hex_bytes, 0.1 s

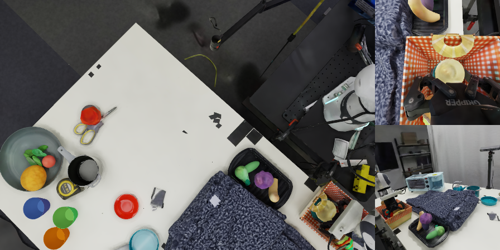R 519 1184 -162, -33 90 29, 67 0 75, 88. Camera 1215, 0 99 14, 100 0 0

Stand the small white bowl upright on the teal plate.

800806800800800800000
